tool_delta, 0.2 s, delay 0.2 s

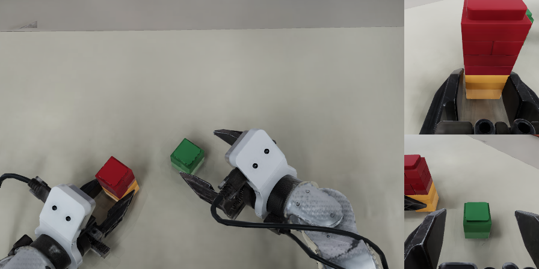R 3 622 228, -75 37 55, 60 1 80, 63. L -107 663 201, 56 31 77, 81 0 -59, 32. Camera 685, 0 92 38, 100 0 0

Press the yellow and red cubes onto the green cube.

R471498535500499501480 L524510506498502496484
